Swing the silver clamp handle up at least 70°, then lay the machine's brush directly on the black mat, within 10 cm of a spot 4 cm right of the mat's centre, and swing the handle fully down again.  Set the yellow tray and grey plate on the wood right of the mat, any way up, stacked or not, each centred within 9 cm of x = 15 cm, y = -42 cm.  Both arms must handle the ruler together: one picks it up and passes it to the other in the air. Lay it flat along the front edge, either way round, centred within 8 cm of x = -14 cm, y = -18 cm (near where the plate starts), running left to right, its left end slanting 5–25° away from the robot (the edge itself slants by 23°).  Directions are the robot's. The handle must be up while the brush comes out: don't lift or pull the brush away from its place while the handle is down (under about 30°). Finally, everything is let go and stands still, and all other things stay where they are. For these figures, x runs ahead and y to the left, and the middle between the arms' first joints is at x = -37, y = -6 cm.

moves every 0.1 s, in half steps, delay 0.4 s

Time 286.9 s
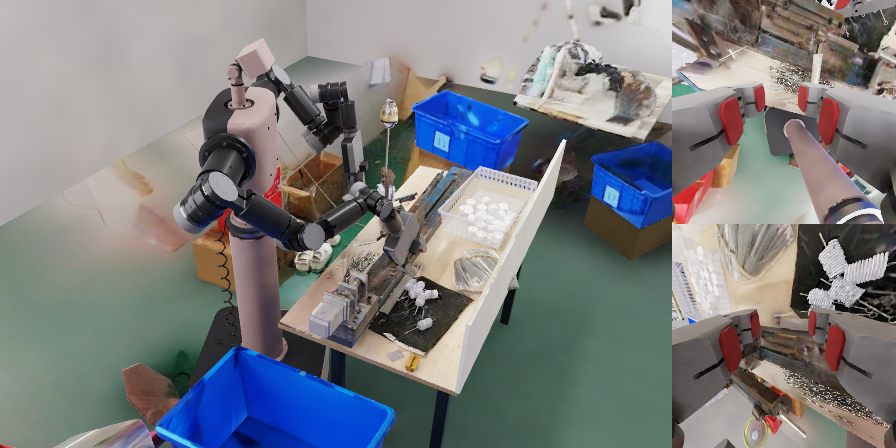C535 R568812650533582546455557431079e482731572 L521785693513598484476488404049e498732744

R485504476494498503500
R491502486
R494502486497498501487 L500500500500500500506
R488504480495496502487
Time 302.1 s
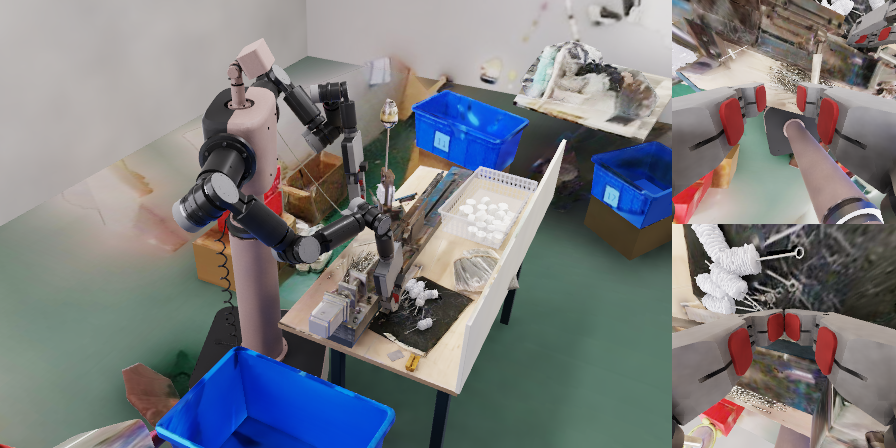C535 R548834620516595526460530413007e479737565 L521785693513598484476487404053e498732744

R492502477
R492502477497498501500
R491504479
R490502481497498501500
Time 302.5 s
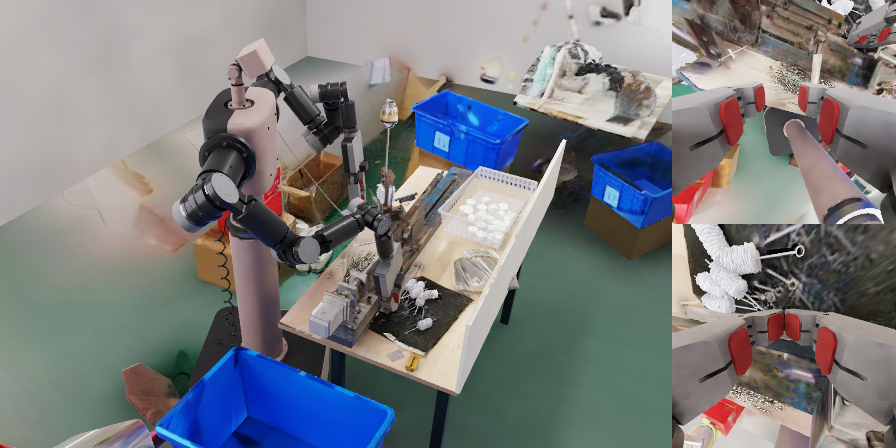C535 R548834619516595526461530413007e478737564 L521785693513598484476487404051e498732744

R491502482 L500500500500500500506
R493502483497500501500
R494502486
R493502487497498501500
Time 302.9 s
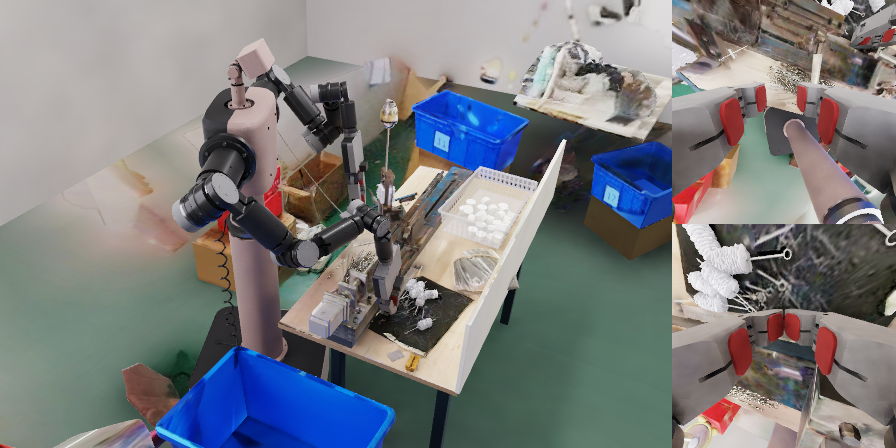C535 R546834615515596525462529412007e478738562 L521785693513598484476487404056e498732744

R493502487
R495500488
R495502488
R496502491499498502500 L500500500500500500505
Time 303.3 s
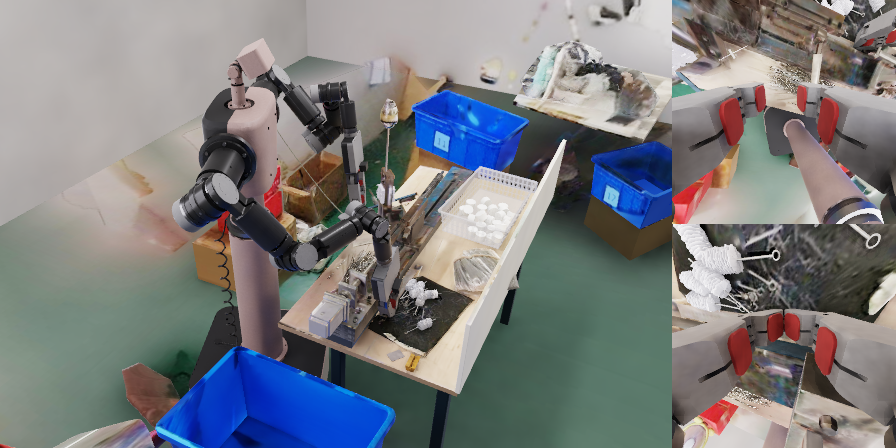C535 R545834612514596523462527411007e477739560 L521785693513598484476487404053e498732744

R497502494e502500505
R498502495
R496502495
R497500494
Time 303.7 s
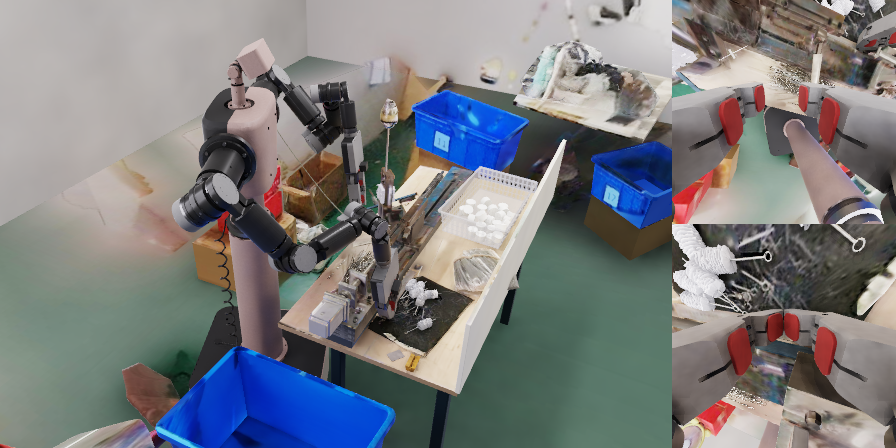C535 R544834610514596523463526411007e477739559 L521785693513598484476487404050e498732744

R497502494497500501500 L500500500500500500507
R497502494
R498500495 L500500500500500500505
R498502495
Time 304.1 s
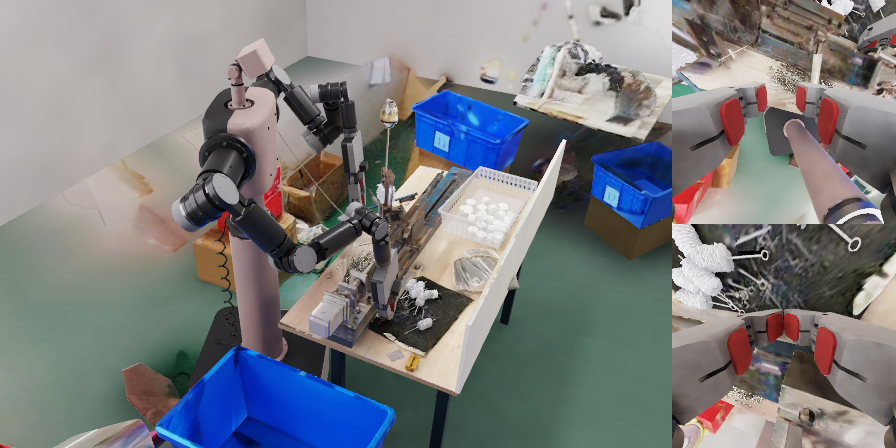C535 R543834609513597523464526410007e476739559 L521785693513598484476487404055e498732744

R498502495
R498502495 L500500500500500500505
R496502495
R496500495499498502500 L500500500500500500505
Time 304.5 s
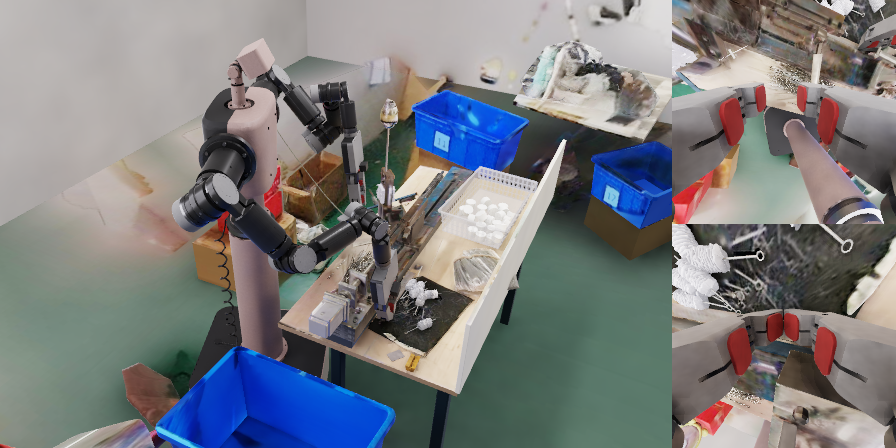C535 R543834608513597522463525410007e476739558 L521785693513598484476487404052e498732744

R498502495
R498502495
R498502495
R497502496
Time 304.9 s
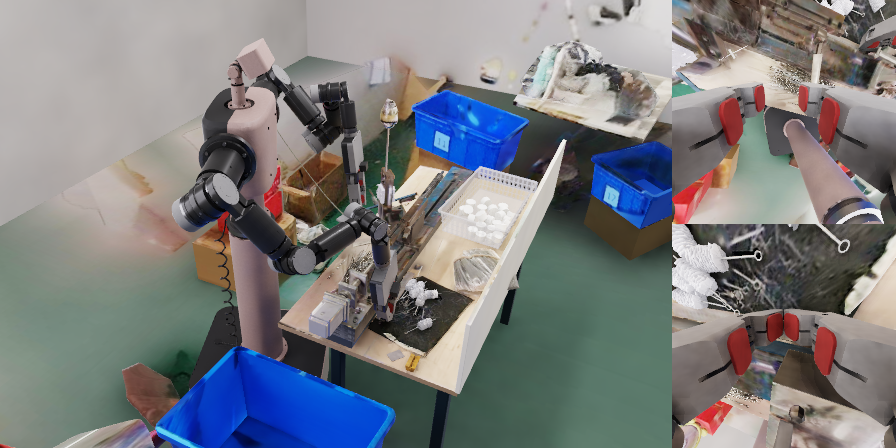C535 R543834607513597521464525410007e476740558 L521785693513598484476487404051e498732744

L500500500500500500506
hold
L500500500500500500505
hold
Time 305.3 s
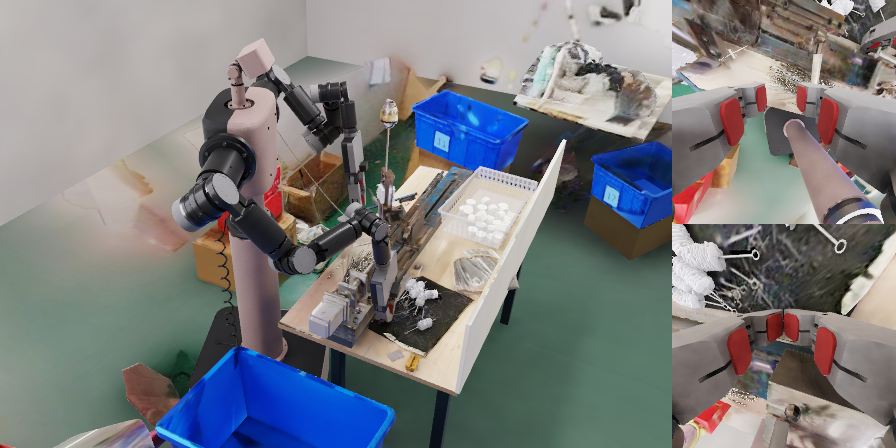C535 R542835606512597521464524410007e476739557 L521785693513598484476487404055e498732744

hold
hold
hold
L500500500500500500506
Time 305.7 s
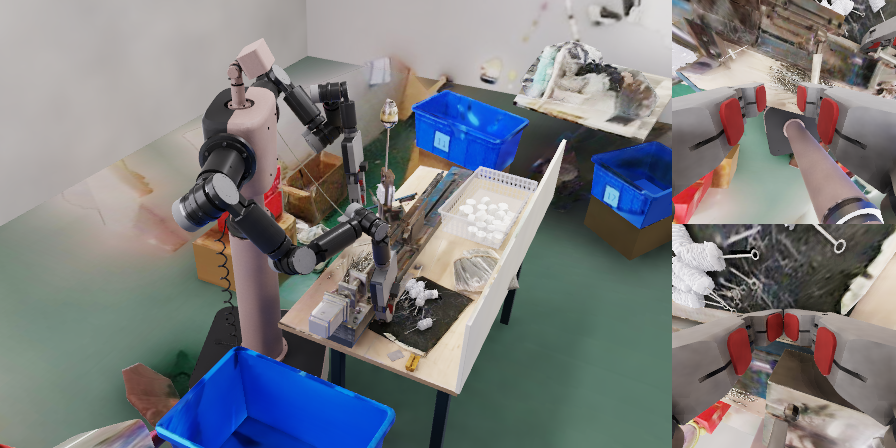C535 R542835606512597521464524410007e476739557 L521785693513598484476487404053e498732744

hold
hold
hold
R501486503
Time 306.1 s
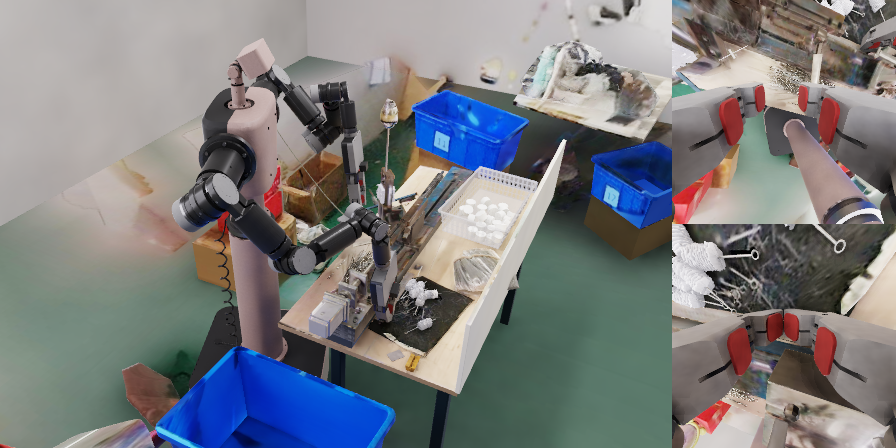C535 R542835606512597521464524410007e476739557 L521785693513598484476487404050e498732744

R503470506 L500500500500500500506
R509476516501500498525
R512488520501502498525 L500500500500500500505
R509492521503502499509
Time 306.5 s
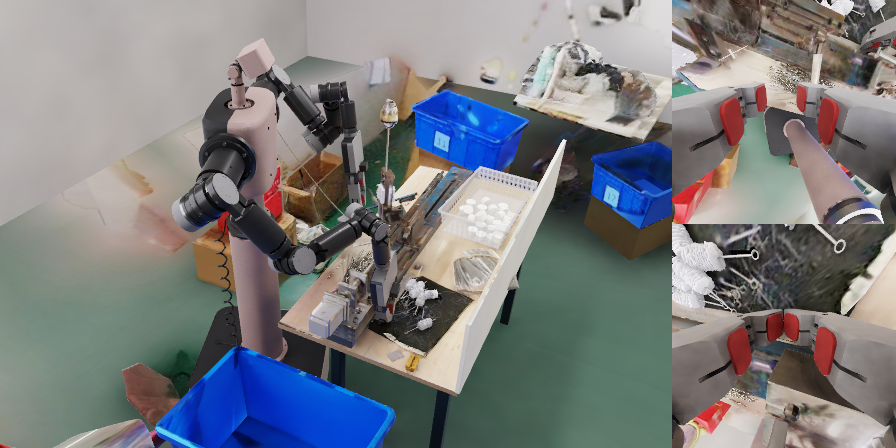C535 R541834605512597521464523410007e476739557 L521785693513598484476487404055e498732744

R509492518
R508494515
R508496515503502499500
R507496513 L500500500500500500505
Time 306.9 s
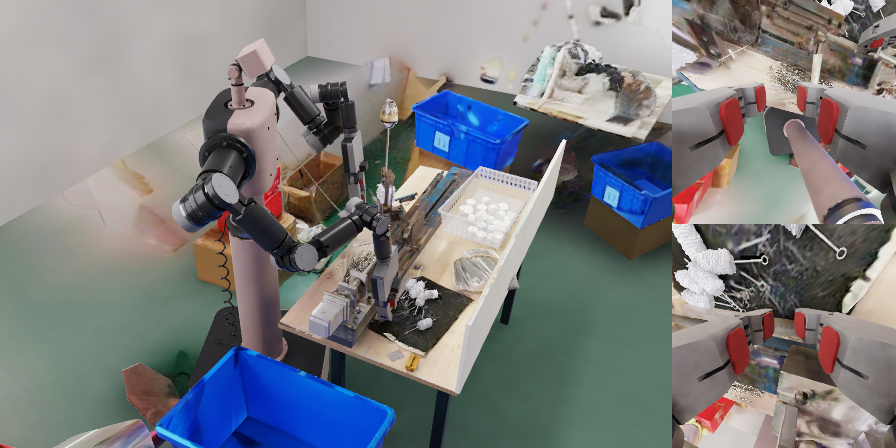C535 R544830609513597521464525410033e478737559 L521785693513598484476487404054e498732744

R503496511501500498521
R503496511501500498521
R505498512502500501506
R504498509
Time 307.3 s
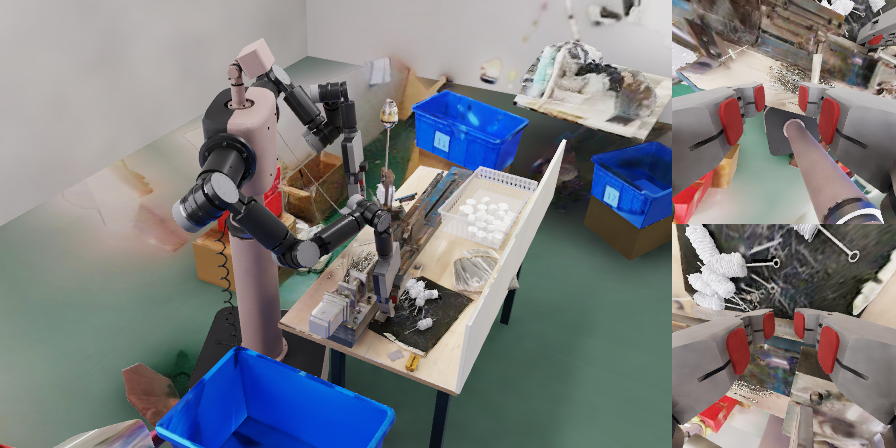C535 R545829611514597522463526411032e478736561 L521785693513598484476487404051e498732744

R504496509 L500500500500500500507
R504498509501502498500
R503498506
R502498505
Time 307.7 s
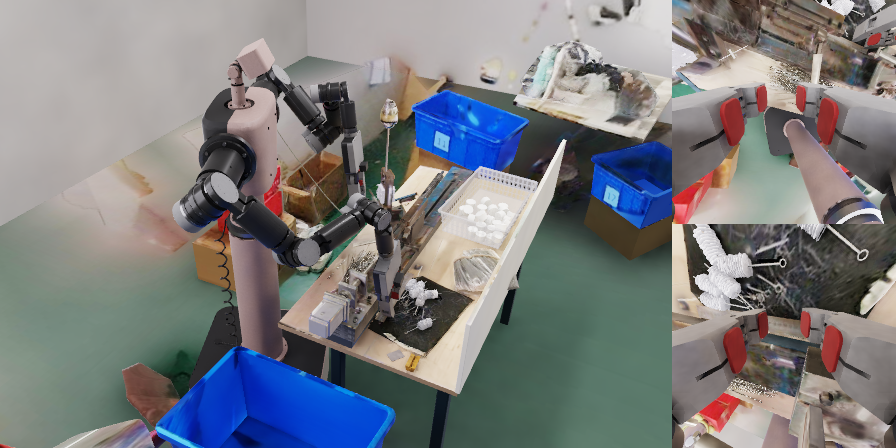C535 R546829613514596523463526411052e479736562 L521785693513598484476487404055e498732744

R503498506
R503500506 L500500500500500500505
R502500505
R502498505 L500500500500500500505
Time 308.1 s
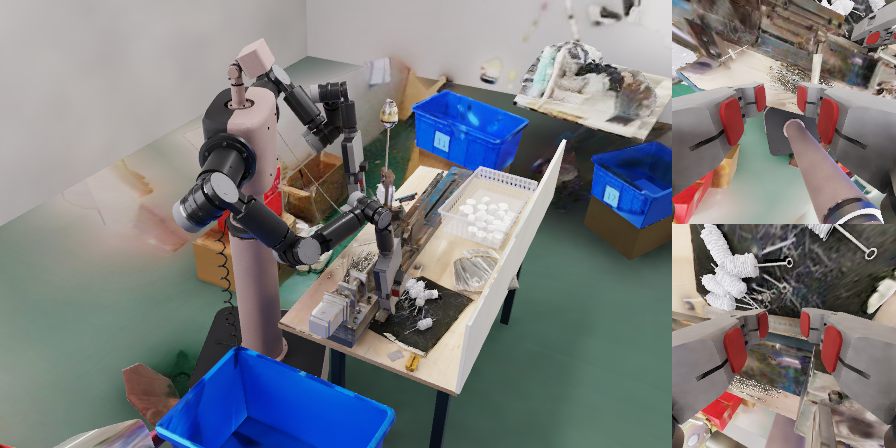C535 R546828615514596524463528411052e479736563 L521785693513598484476487404052e498732744

R503498504503500499500
R503498504
R503500504
R502500505
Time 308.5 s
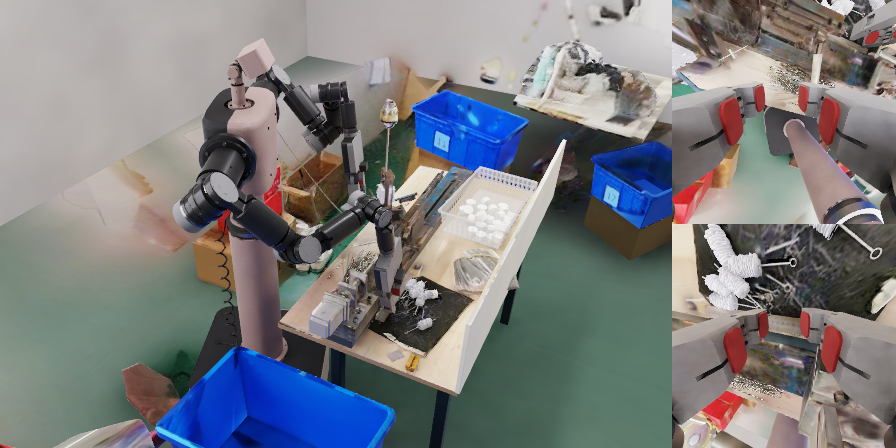C535 R547827616514596524463528412052e479735563 L521785693513598484476487404051e498732744

R500498504 L500500500500500500507
R502498505
R503500504
R503500504
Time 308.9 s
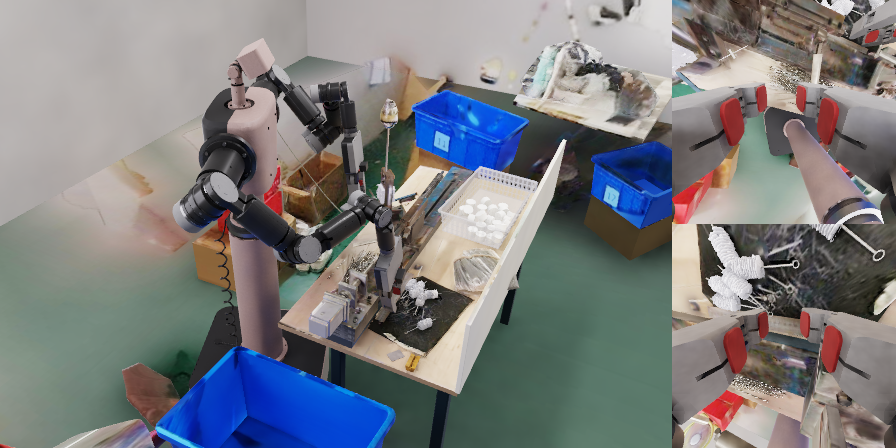C535 R548827617515596524463528412052e479735564 L521785693513598484476487404055e498732744

hold
L500500500500500500505
hold
L500500500500500500505
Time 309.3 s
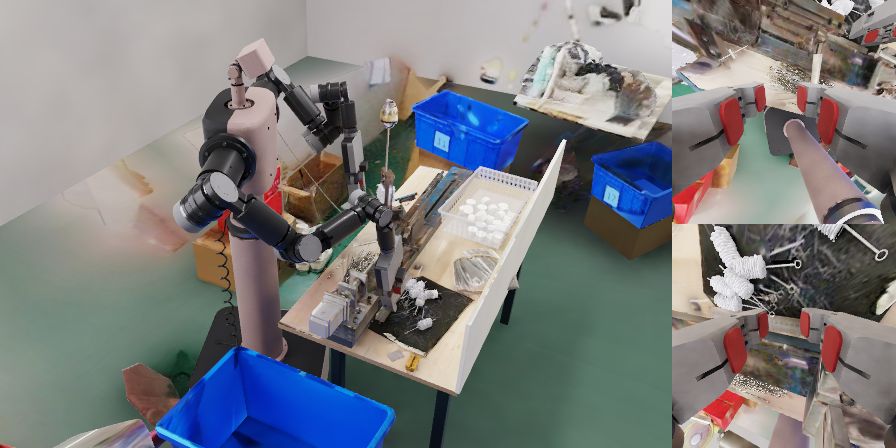C535 R548827618515596525462528412052e480735564 L521785693513598484476487404052e498732744

hold
hold
hold
hold
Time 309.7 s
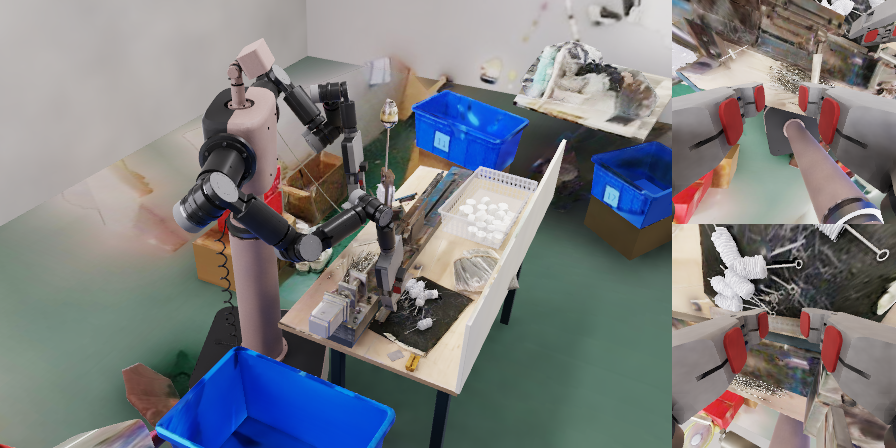C535 R548827618515596525462528412052e480734564 L521785693513598484476487404051e498732744

L500500500500500500506
hold
L500500500500500500505
hold
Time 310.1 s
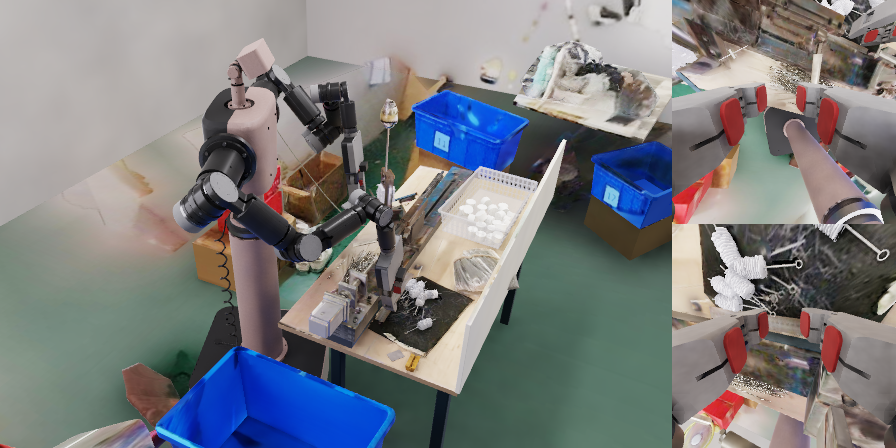C535 R548827618515596525462528412052e480734564 L521785693513598484476487404056e498732744

hold
hold
hold
L500500500500500500507
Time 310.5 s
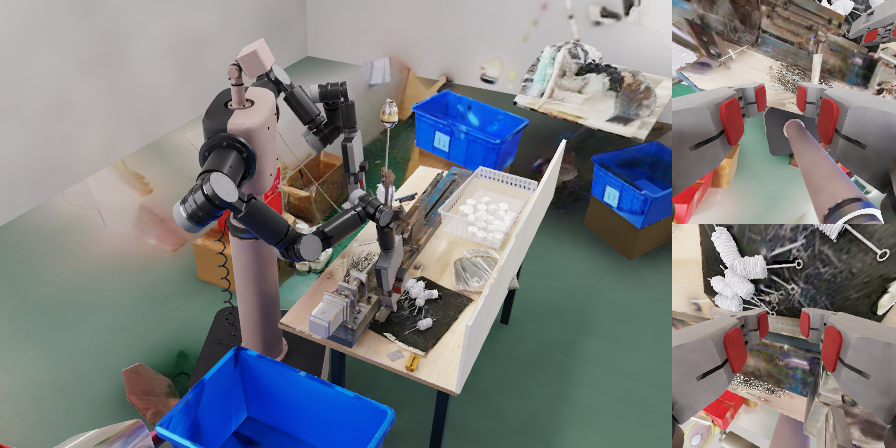C535 R548827618515596525462528412052e480734564 L521785693513598484476487404054e498732744

hold
hold
hold
hold
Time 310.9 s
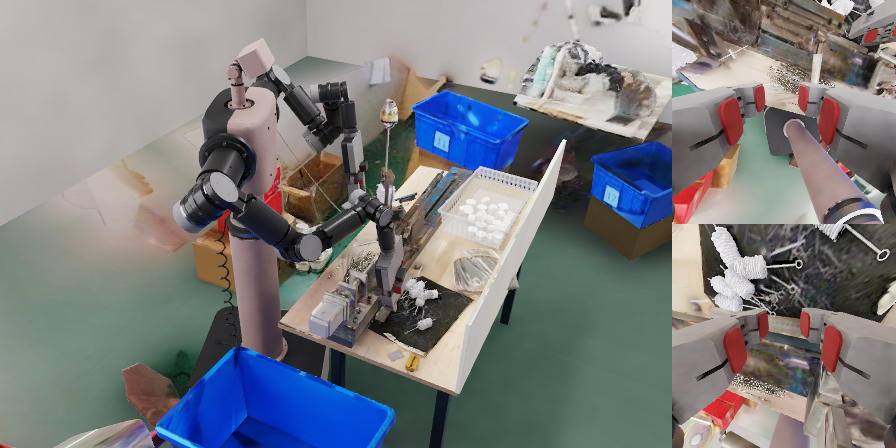C535 R548827618515596525462528412052e480734564 L521785693513598484476487404050e498732744

L500500500500500500506
hold
L498500499500500500505
hold
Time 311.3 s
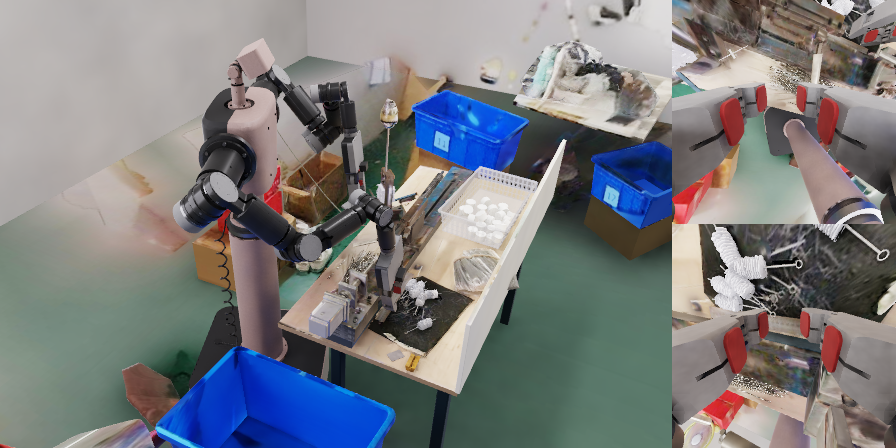C535 R548827618515596525462528412052e480734564 L521785693513598484476487404055e498732744

hold
hold
hold
L500500500500500500507
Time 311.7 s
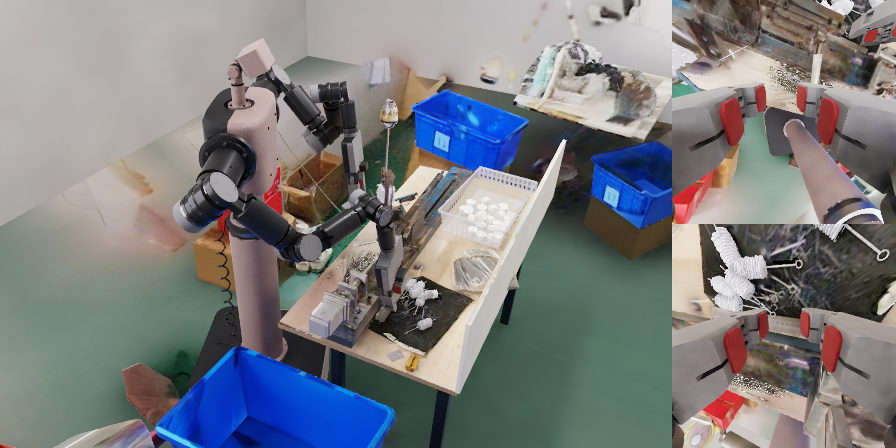C535 R548827618515596525462528412052e480734564 L521785693513598484476487404053e498732744

hold
hold
hold
hold
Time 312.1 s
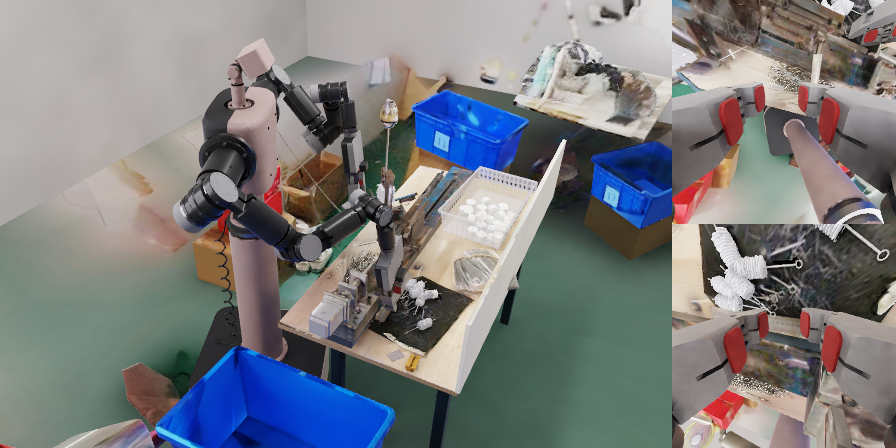C535 R548827618515596525462528412052e480734564 L521785693513598484476487404050e498732744

L500500500500500500505
hold
L500500500500500500506
hold
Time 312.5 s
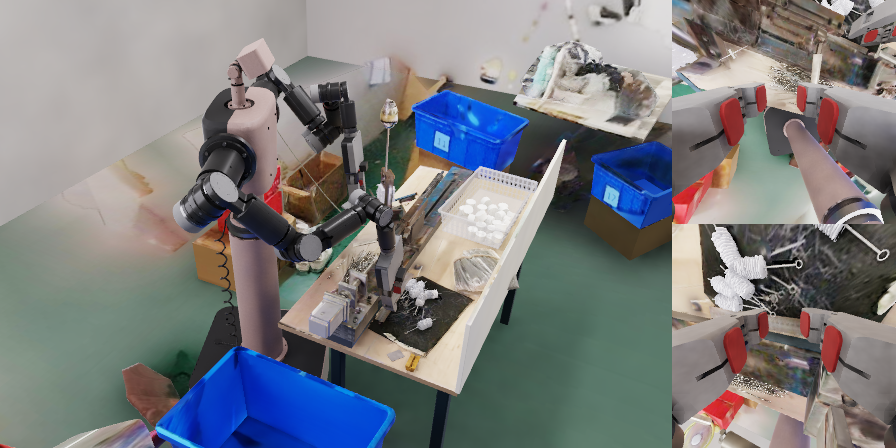C535 R548827618515596525462528412052e480734564 L521785693513598484476487404055e498732744

hold
hold
hold
L500500500500500500507
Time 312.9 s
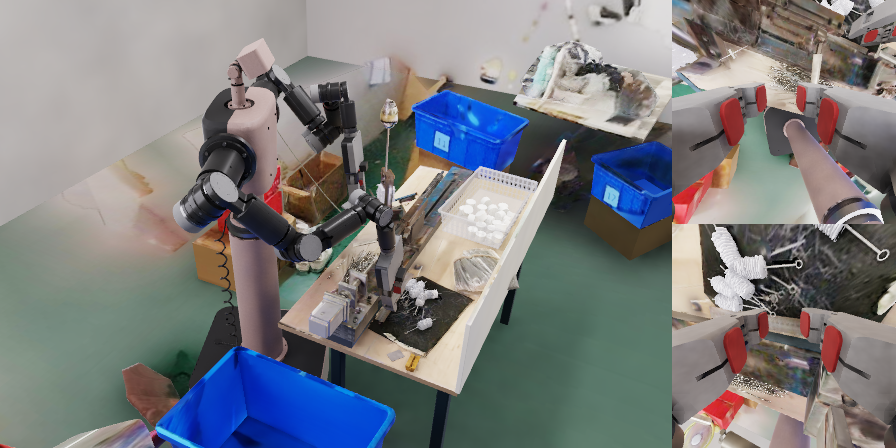C535 R548827618515596525462528412052e480734564 L521785693513598484476487404054e498732744

hold
hold
hold
hold
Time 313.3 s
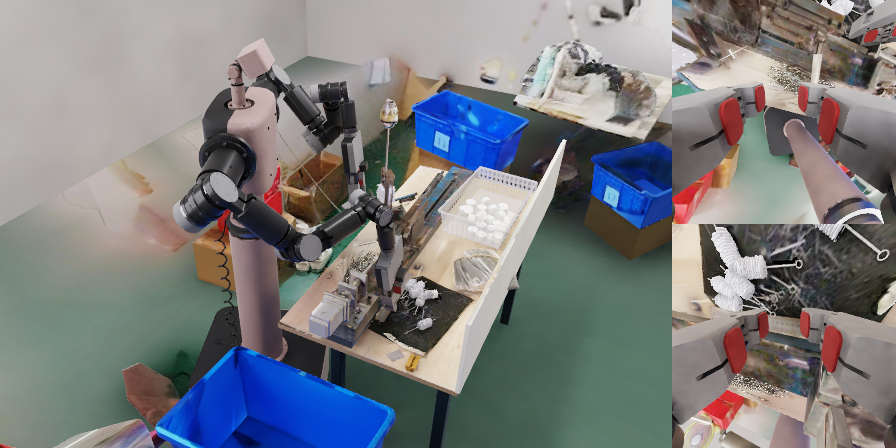C535 R548827618515596525462528412052e480734564 L521785693513598484476487404050e498732744

L500500500500500500506
hold
L500500500500500500505
hold
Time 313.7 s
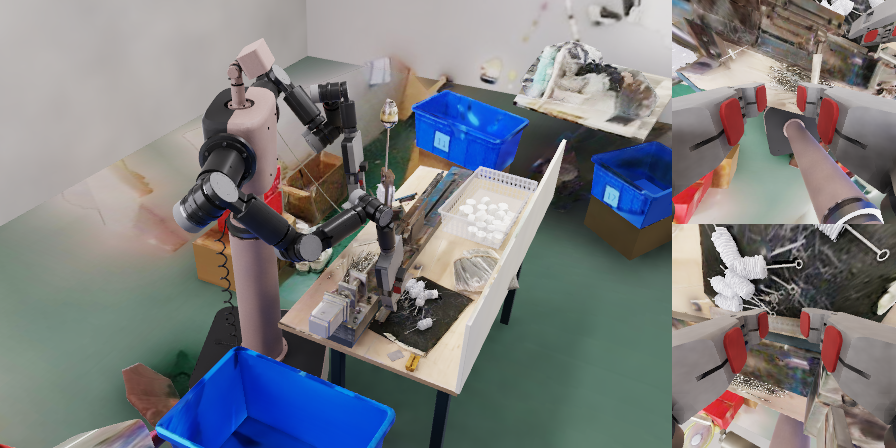C535 R548827618515596525462528412052e480734564 L521785693513598484476487404055e498732744

hold
hold
hold
L500500500500500500506
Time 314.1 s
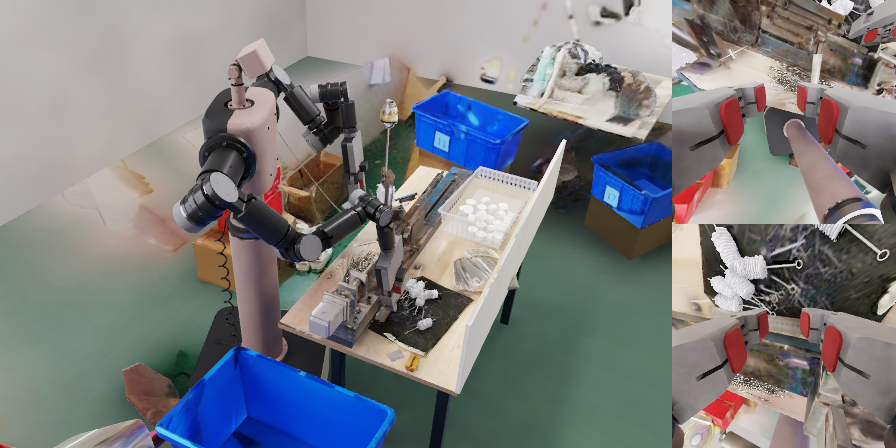C535 R548827618515596525462528412052e480734564 L521785693513598484476487404053e498732744

hold
hold
hold
hold
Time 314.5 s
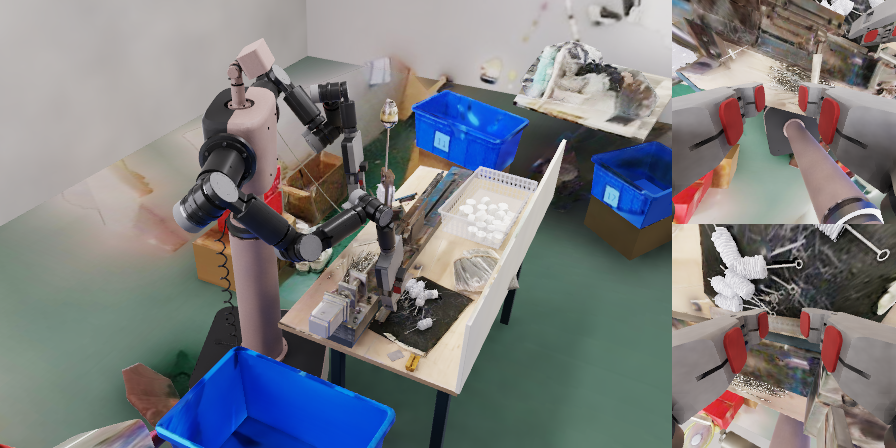C535 R548827618515596525462528412052e480734564 L521785693513598484476487404051e498732744

L500500500500500500506
R499504502500502500480
R498510504503502499480
R498510504503500499484
